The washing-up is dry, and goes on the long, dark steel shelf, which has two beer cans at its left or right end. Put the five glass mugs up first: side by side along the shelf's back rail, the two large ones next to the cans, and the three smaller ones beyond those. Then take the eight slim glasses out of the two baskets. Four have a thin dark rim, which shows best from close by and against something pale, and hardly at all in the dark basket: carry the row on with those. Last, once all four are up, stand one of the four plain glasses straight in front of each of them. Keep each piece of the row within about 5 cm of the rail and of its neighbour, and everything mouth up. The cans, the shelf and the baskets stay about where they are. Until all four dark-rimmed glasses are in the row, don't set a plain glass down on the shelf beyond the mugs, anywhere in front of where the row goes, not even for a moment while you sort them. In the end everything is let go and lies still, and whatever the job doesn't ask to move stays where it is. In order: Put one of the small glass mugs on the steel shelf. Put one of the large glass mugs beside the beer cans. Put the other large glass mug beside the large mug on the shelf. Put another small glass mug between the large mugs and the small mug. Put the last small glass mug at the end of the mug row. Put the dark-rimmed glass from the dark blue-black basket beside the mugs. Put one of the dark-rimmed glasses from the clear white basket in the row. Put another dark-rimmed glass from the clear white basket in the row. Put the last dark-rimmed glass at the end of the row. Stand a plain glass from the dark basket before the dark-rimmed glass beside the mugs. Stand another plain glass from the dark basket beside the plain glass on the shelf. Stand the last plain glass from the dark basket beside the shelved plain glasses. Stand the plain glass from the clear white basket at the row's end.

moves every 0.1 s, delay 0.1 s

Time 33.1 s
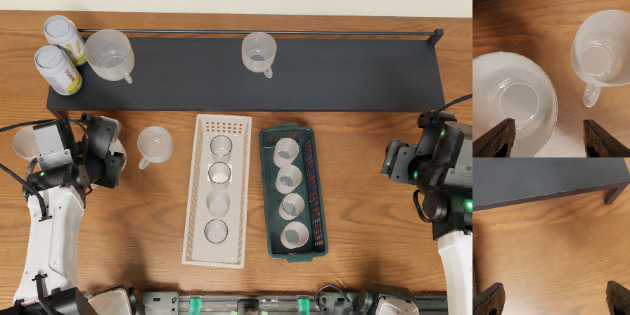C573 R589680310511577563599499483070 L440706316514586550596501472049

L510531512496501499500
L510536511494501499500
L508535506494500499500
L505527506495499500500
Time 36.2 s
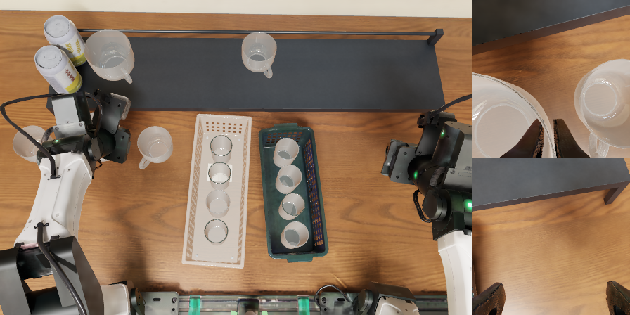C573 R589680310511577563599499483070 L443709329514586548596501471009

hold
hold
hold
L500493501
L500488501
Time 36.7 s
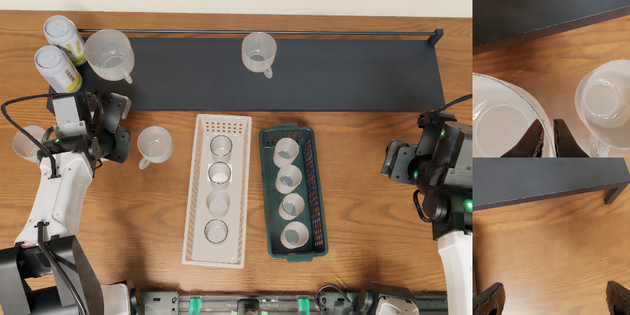C573 R589680310511577563599499483070 L443709329513587548596501472009

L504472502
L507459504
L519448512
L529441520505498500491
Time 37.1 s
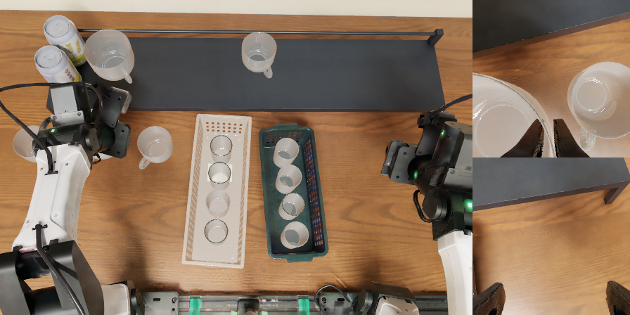C573 R589680310511577563599499483070 L445701330514588545596500471005

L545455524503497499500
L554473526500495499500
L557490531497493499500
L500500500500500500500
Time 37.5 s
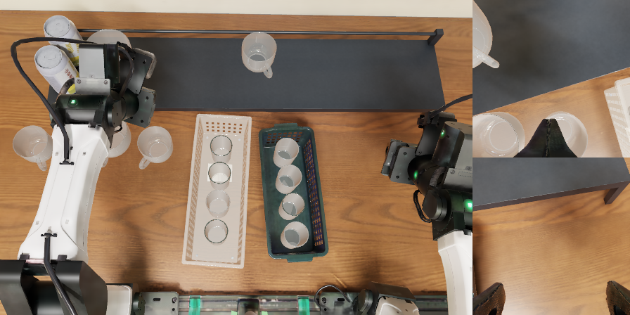C573 R589680310511577563599499483070 L463682341516584552595502468000

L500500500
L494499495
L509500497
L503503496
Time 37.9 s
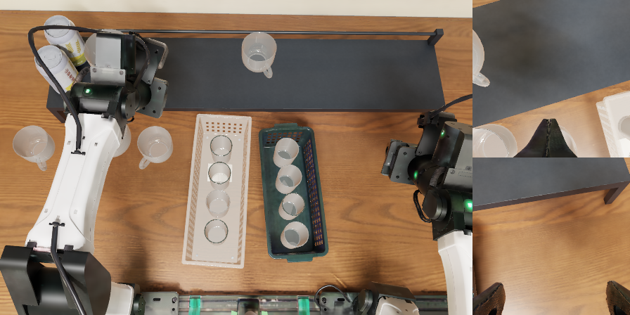C573 R589680310511577563599499483070 L466681343515583554595503468000

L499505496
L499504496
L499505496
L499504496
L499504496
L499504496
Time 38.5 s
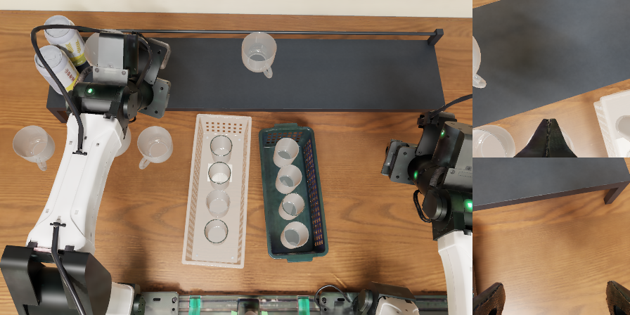C573 R589680310511577563599499483070 L466681343515583553595503468000

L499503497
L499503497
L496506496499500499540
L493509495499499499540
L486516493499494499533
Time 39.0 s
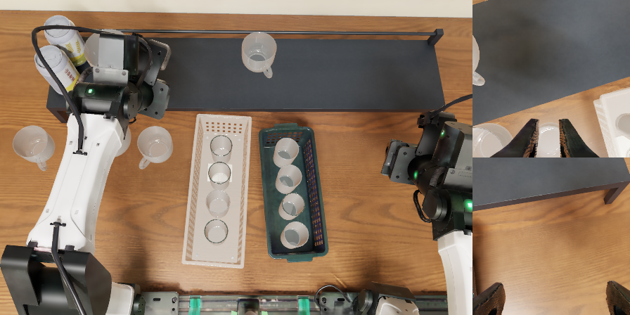C573 R589680310511577563599499483070 L466682342515584552595503468028

L478517493501489499511
L470521490501481499505
L464525488501474499500
L460529487501469499500
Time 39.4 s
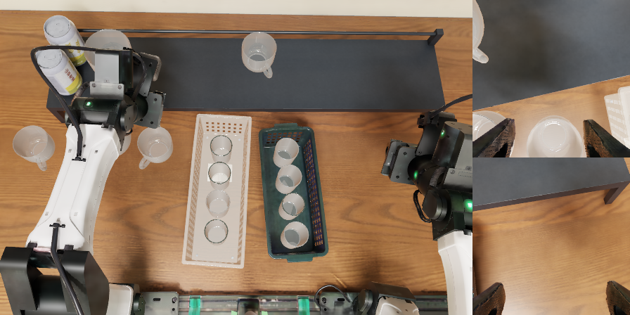C573 R589680310511577563599499483070 L461690340511584553598501478049

L458531487501467499500
L462530489501471499500
L466529491501476499500
L475521494501485500500
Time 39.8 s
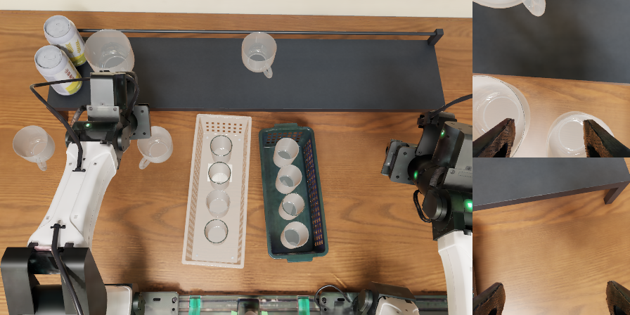C573 R589680310511577563599499483070 L450701337496584554600500507049

L482517497501491500500
L489511499501495501500
L493508498
L494507498
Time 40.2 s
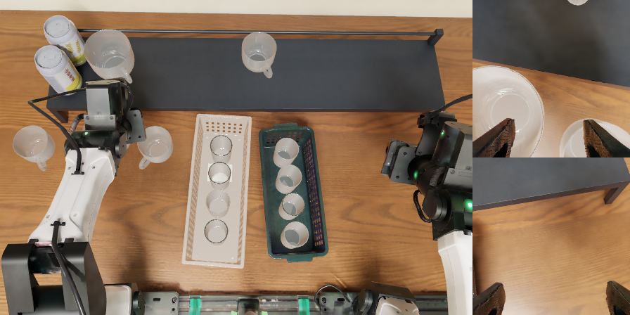C573 R589680310511577563599499483070 L446704336491583555599500516049

L495506499
L495506499
L495506499
L496505498
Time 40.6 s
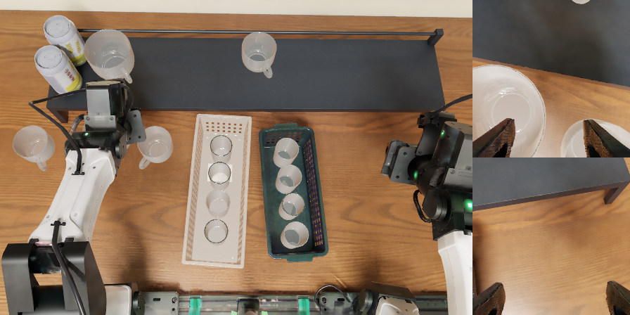C573 R589680310511577563599499483070 L445705336491583555599500517049

L497504499
L498504499
L499503500
hold
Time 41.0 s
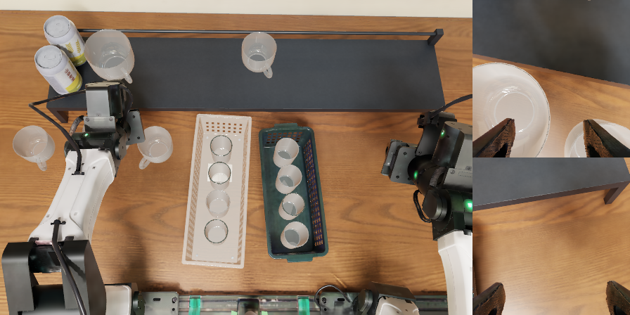C573 R589680310511577563599499483070 L444706336490583555598501518049

hold
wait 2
L498502503
L497505505
L496513508
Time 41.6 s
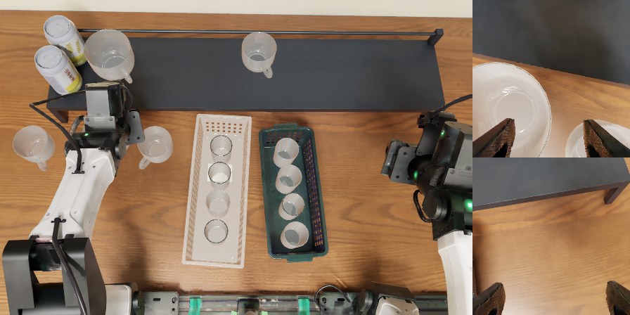C573 R589680310511577562599499483070 L444706336489583554598501518049

L496519510501502500500
L497522509
L499523505
L502519504498503499500
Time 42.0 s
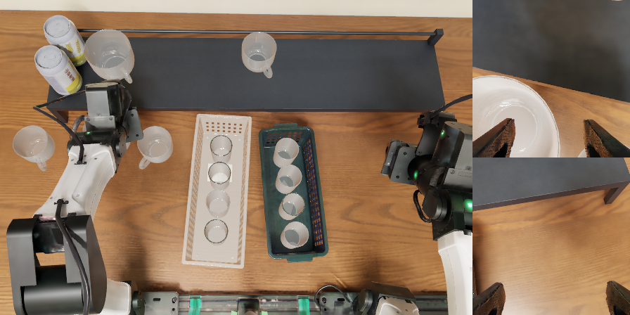C573 R589680310511577562599499483070 L442712340488582556598501520049

L503515503499503499500
L503512503499503500489
L503510502499503500489
L503507501499503500494
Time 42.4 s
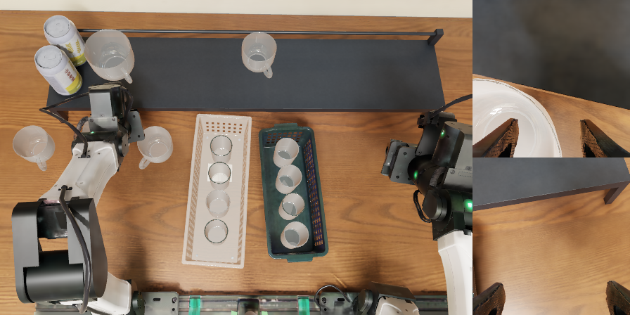C573 R589680310511577562599499483070 L441717341488583555598501520042

L503503500500503499500
L503501500500503499500
L503501500500503499500
L503500500
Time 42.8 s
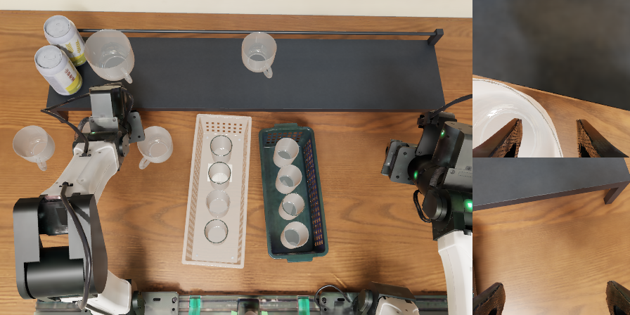C573 R589680310511577562599499483070 L441718341488583555598501520039

L504501500500503500500
L503500500
L503500500
L502500501500501500461
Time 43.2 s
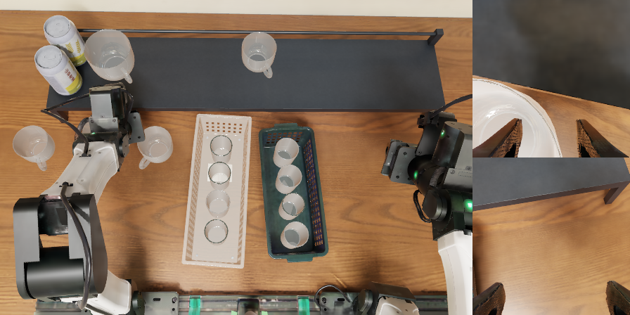C573 R589680310511577562599499483070 L441719341489583555598501519039

L502500501500501500461
L501500501500500500487
L502499502500501500491
L501499502500501500491
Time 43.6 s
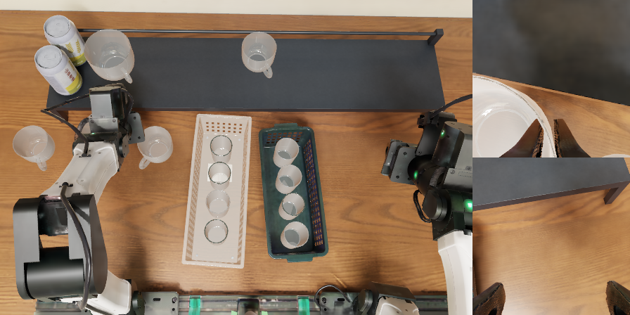C573 R589680310511577562599499483070 L442719341489583555598501518010

L501499502500501500491
L501495500
L501491498
L501480494
L501468490
L500447493
L498425503507499501491
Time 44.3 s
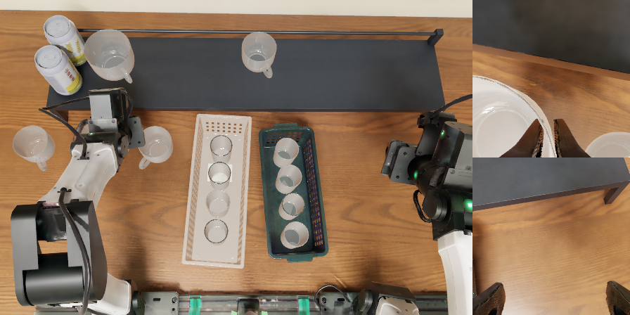C573 R589680310511577562599499483070 L443718335491587548599501516010

L497408517512499502491
L497403523514498502491
L501417525512498502491
L506432527510498502491
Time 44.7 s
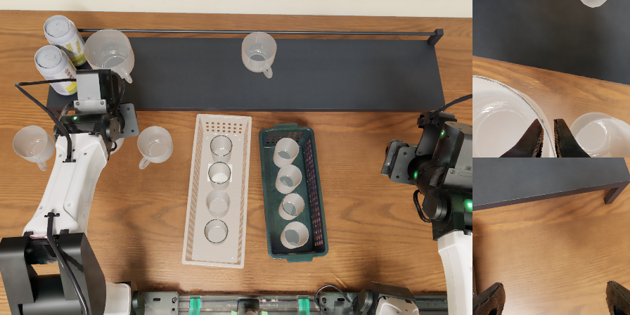C573 R589680310511577562599499483070 L443702336492588548599500516010

L507449524509498502491
L505464520507497502491
L500478510504496502491
L496482506504496502491
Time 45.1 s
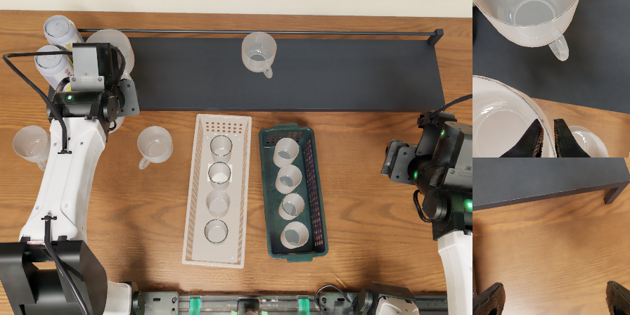C573 R589680310511577562599499483070 L446688343494585552599499514010

L495481505505496502491
L495480505505496503491
L495480505505496503491
L495480505505496503491
L496482505505497502491
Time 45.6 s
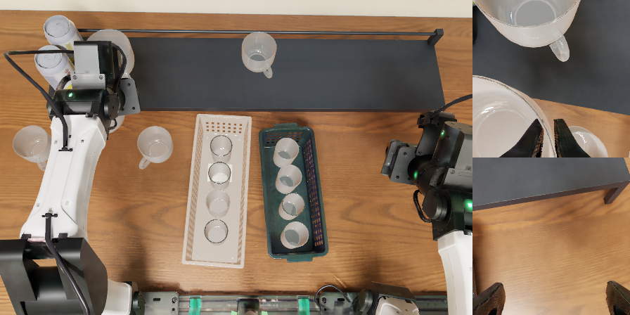C573 R589680310511577562599499483070 L446687343492585552599499515010

L497488502503498501491
L499492500
L500494499
L500494500
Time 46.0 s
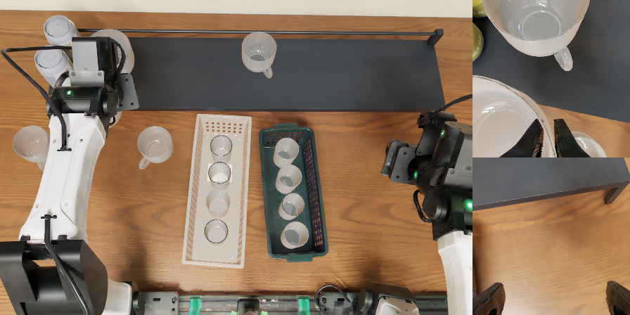C573 R589680310511577562599499483070 L445685344490584554598500518010

L501494500
L501495500
L500496499
L500497499
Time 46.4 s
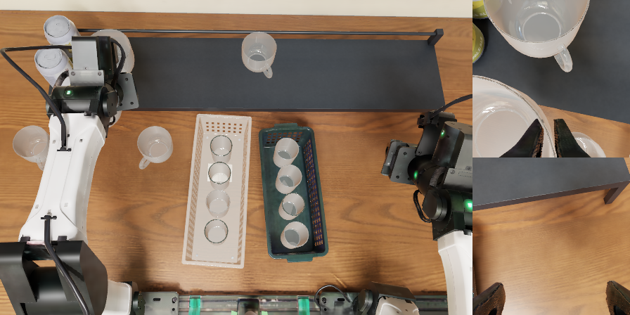C573 R589680310511577562599499483070 L445684345490583554598500518010

hold
hold
hold
hold
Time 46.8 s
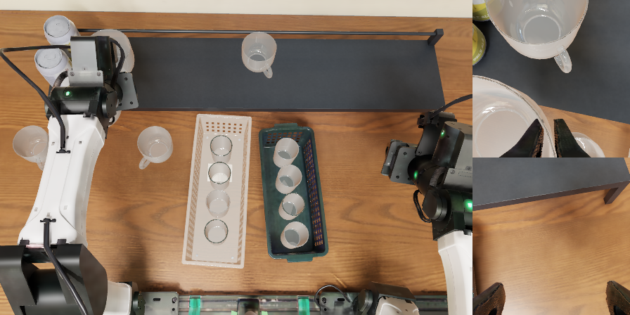C573 R589680310511577562599499483070 L445683344490583555598500518010

L505501501
L510500502
L524499506500501500491
L534498510500502500491
L548499516500503500491
L556503521498504500491
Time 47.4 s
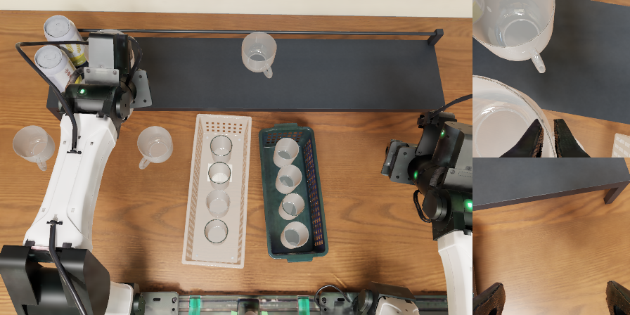C573 R589680310511577562599499483070 L455680346493582557599500513010

L556511525497504501491
L552514527496504501491
L533515528496502501491
L519515530497501501491
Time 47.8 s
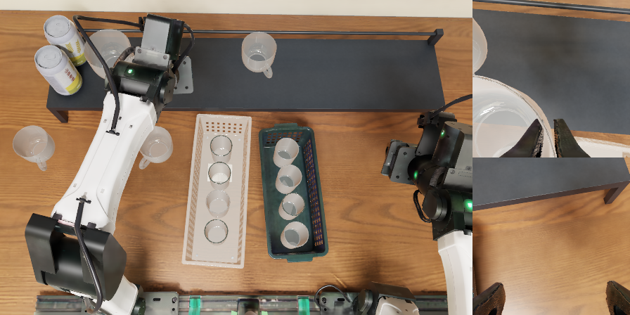C573 R589680310511577562599499483070 L475678353499581558600499504010

L507522538498502502491
L501530546497503502491
L498539545496503502491
L495543540496503502491
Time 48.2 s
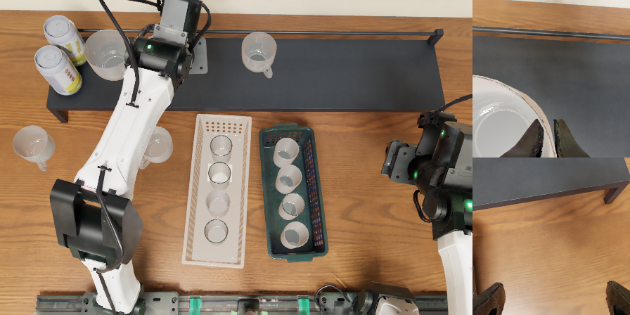C573 R589680310511577562599499483070 L480680365500581559600499502010

L495538528496503502491
L497530520497503501491
L498521513
L498516510
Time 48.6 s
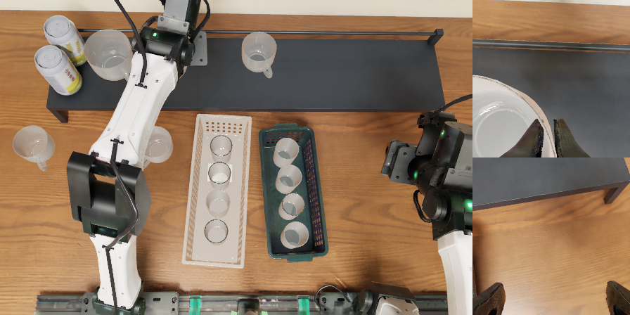C573 R589680310511577562599499483070 L480688372500582557600500501010

L497516507
L497517507
L497518506
L496518506
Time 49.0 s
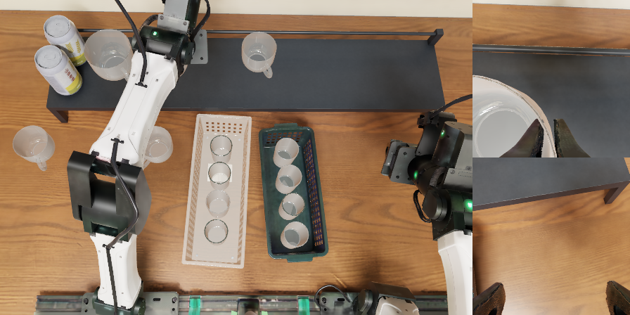C573 R589680310511577562599499483070 L480687373500582558600500500010

L497517504
L498511502
L500503501
hold
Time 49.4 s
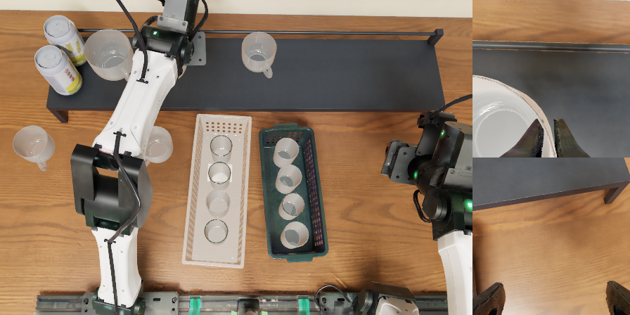C573 R589680310511577562599499483070 L479692374500583556600500500010

hold
hold
L500503503
L500506506
L499511509
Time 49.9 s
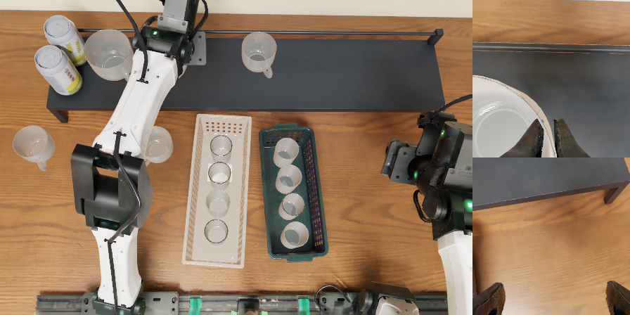C573 R589680310511577562599499483070 L479692375500583556600500499010

L498515509
L497514508
L498511507
L499504505500499500531
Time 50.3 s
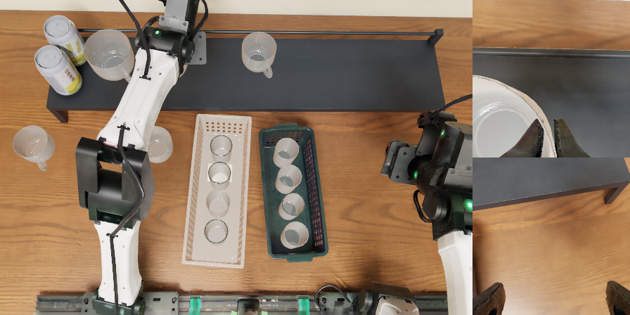C573 R589680310511577562599499483070 L479696377500583556600500499010

L500499503501500500531
L503488499503500500521
L505480495503501499500
L505477492
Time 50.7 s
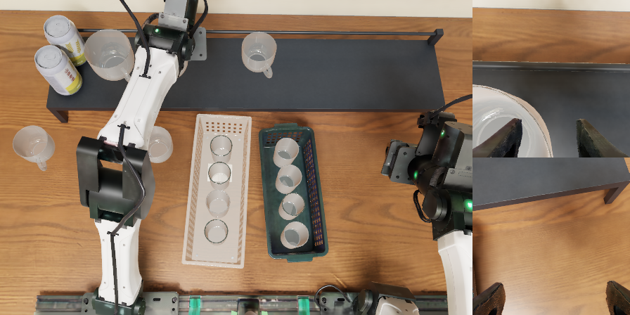C573 R589680310511577562599499483070 L479694380501581558600500499039

L504473490
L504461485
L503452481
L500452479
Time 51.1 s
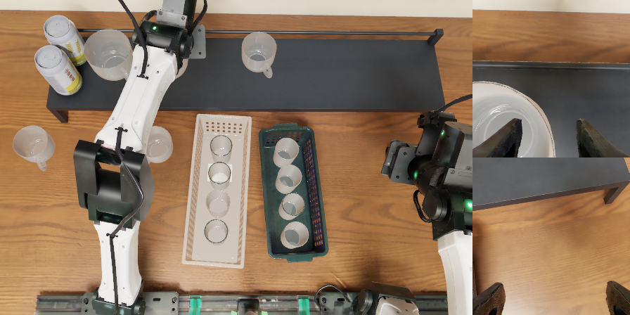C573 R589680310511577562599499483070 L479689378501581558600500499039

L496456477503500499500
L483474468502499500500
L472490459500497500500
L454511449497493500500
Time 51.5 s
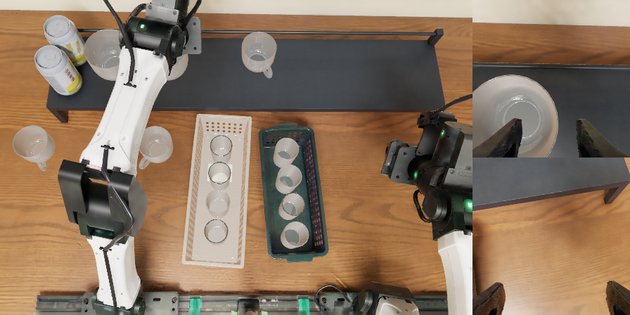C573 R589680310511577562599499483070 L478678374502579562600499499039

L443525446496489500500
L439534444495487500540
L439536445494486500540
L438535447495485500531
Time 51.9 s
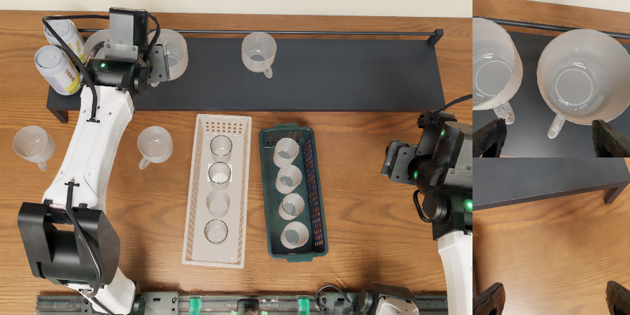C573 R589680310511577562599499483070 L457682358493578562599500512070

L437533450496485500514
L436530453497485500507
L436527455497486499500
L436526460498486499500
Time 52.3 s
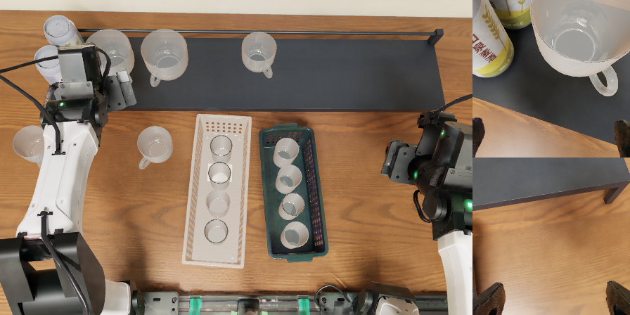C573 R589680310511577562599499483070 L432689346480578560595501531091

L436526464498487499500
L438527470498488499500
L438529474497489498500
L447536477496492497500
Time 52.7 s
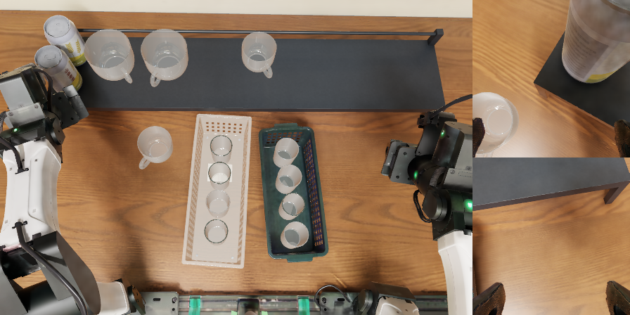C573 R589680310511577562599499483070 L406692338467574558587502548091

L456545478494495495500
L478547476495498495500
L494548473495500495500
L510545474494502494500
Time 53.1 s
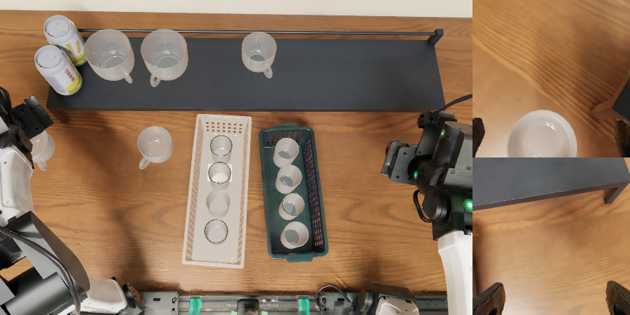C573 R589680310511577562599499483070 L388699333460573555582502557091

L515540477494502494500
L515529483496502495500
L513522486496502495500
L511517488497501495500
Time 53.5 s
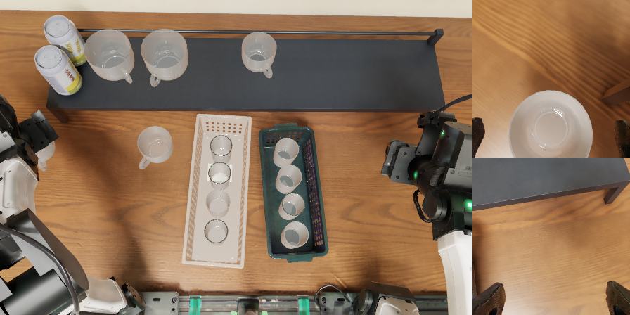C573 R589680310511577562599499483070 L389706329462575554583502556091

L510515490497501496500
L510515490497500496500
L510515490497500496500
L508511492498500496500
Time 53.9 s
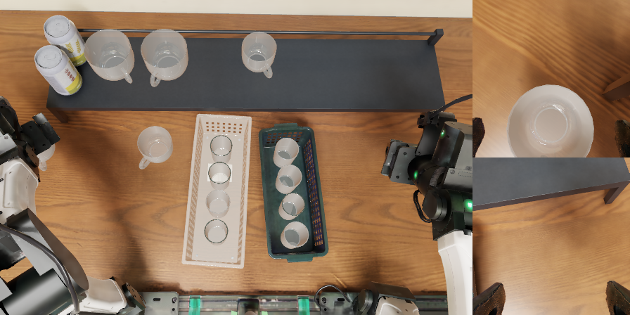C573 R589680310511577562599499483070 L389707329462575554583502555091

L506505495
L503502497
L502500498
L501499499
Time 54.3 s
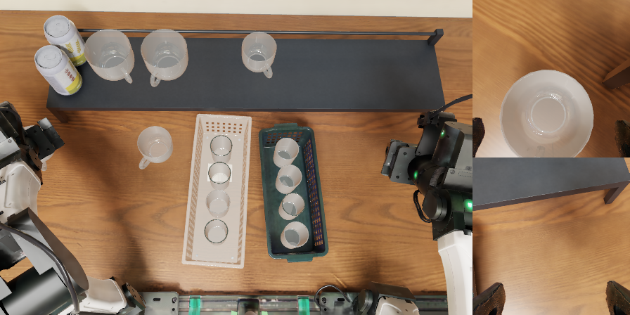C573 R589680310511577562599499483070 L391710327465578552584501554091

L500498499
hold
hold
hold
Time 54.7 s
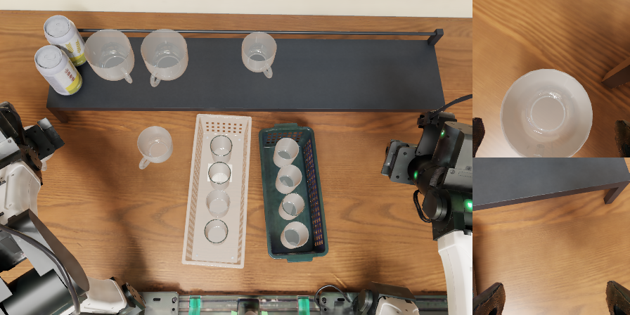C573 R589680310511577562599499483070 L391710327465578552584501555091

hold
L499505501
L498510502
L496523503498500499500
L494536505497500498500
L495543505496500497500
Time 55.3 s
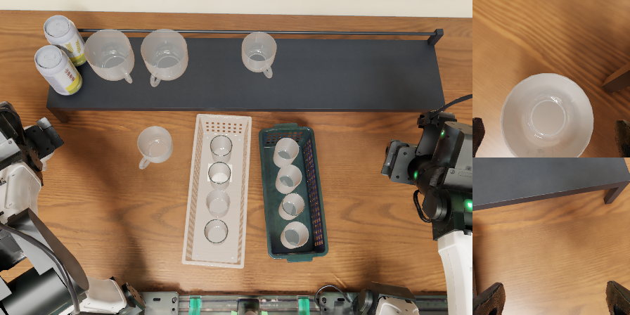C573 R589680310511577562599499483070 L390711328464576554583501555091

L497543503495500497500
L498533503497501498500
L498527504
L499525502
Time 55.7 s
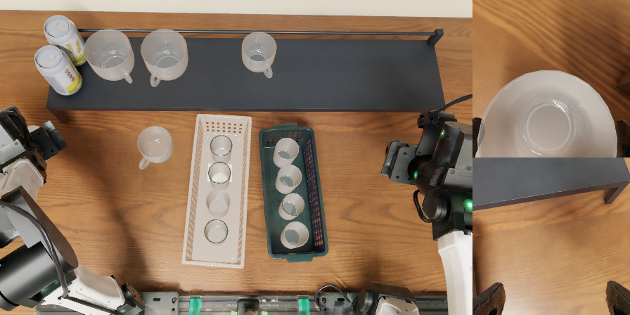C573 R589680310511577562599499483070 L389720329465578552583500555091

L500524501497500499500
L500520500497500499471
L500516500497500499471
L500509501499500500485
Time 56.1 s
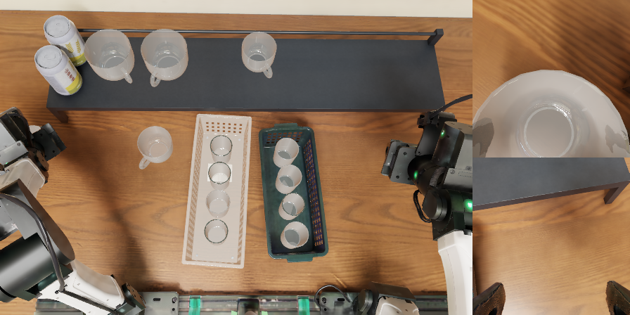C573 R589680310511577562599499483070 L388723330465578552583500555078

L499503502500500501484
L497499504500500501484
L495495507
L494482510
L493468512
L500447514502501502490
